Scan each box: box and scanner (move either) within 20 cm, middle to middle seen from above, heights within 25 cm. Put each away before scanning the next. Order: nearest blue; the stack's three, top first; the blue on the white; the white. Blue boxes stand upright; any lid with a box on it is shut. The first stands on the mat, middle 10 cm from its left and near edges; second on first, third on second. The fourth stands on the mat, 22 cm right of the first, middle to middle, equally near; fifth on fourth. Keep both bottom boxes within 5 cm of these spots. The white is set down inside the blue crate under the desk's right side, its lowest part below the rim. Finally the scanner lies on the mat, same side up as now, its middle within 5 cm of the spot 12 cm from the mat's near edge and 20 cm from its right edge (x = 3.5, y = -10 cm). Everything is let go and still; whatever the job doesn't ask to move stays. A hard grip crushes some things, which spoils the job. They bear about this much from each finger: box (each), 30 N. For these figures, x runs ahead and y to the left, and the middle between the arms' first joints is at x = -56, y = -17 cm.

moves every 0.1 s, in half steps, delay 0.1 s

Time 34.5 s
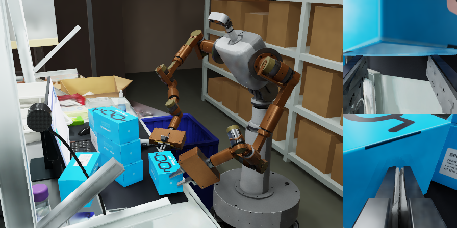C520 R487678599470533410405500532000e500629745 L503678549420556521559579514040e595684594

R495498477 L502500484502494501500
R495498479498496499500 L500500487502494501500
R498506487 L499510496
R502512494 L497516501
R504514499e513518500 L499516502
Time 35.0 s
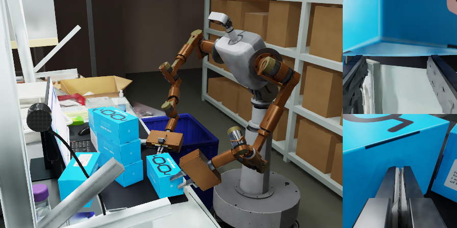C520 R485679594472532409404500529000e505626740 L503679545419556517558579518040e595684594

R504514499e512518502 L501516503
R504514499 L499514504
R503512499 L499512504
R499506508 L503506492
R498500518 L506502483
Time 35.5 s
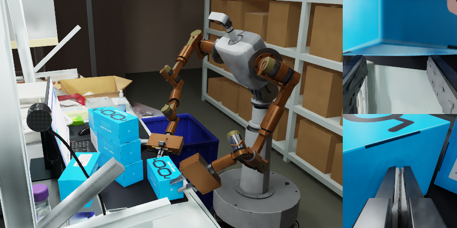C520 R485682594473532409404500529000e507629740 L504683545419556518558579518040e596685595

R502496524 L505500481
R505494527 L504500482
R502496524 L503500486
R499500515 L503488491
R502500507 L503476492
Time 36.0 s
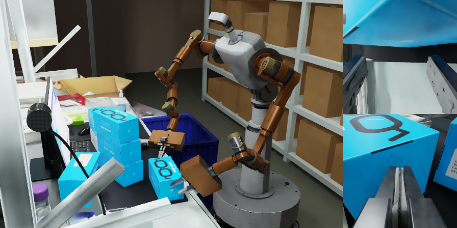C520 R487679599474530408404500527000e500633747 L504683542419556519559579517040e596684592

R501500504 L503474492
R501500504 L503476492
R501500504 L502478494
Re502512507 L501486496
R501500503e502512505 L501488496
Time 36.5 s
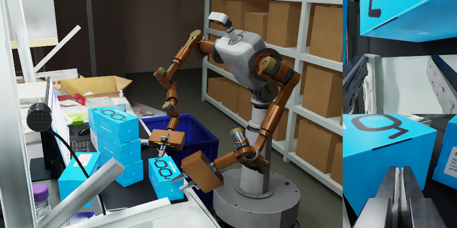C520 R488679600474530408404500527000e498634748 L505677540419556519559579517040e595682589

L501486496
R501500503 L501484496
L501486496
R499500502 L501488496
R501500503 L501488496
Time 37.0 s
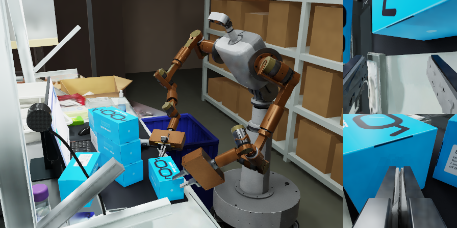C520 R488679601474530408404500527000e498636749 L506674539419556519559579517040e594681587

L501490496
R501500503 L501490498
L501492498
L501492498
L501494498
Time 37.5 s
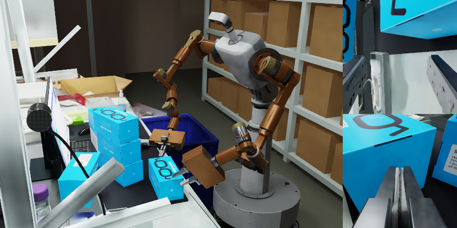C520 R488679601474530408404501527000e498636749 L506671538419556519559579517040e594680585

R499500502 L501494498
L501496498
R499492502 L500488500
R502486501 L499480502
R500490500 L500486500
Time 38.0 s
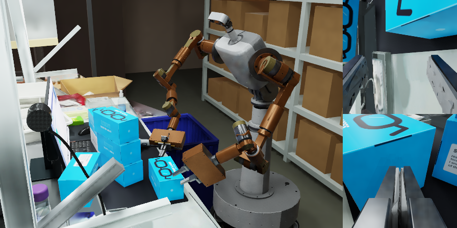C520 R488679601474531408404501527000e497636750 L506669538419556519559579517040e593680584

R500496500 L500496500
hold
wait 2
R485492505498502499500e488500509
R448468522493506495500e463498527
R403440544488510492500e430494553
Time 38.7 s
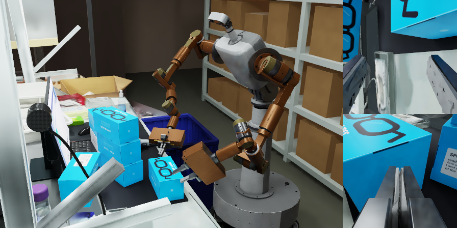C520 R486676602474530408404502528000e494636752 L506668538419556519559579517040e592679584

R371414569484514490500e405488576
R358392587481516489500e395480596
R362382601481514489500e396472607
R378382609481512489500e405466610
R403392605482510491500e422466604
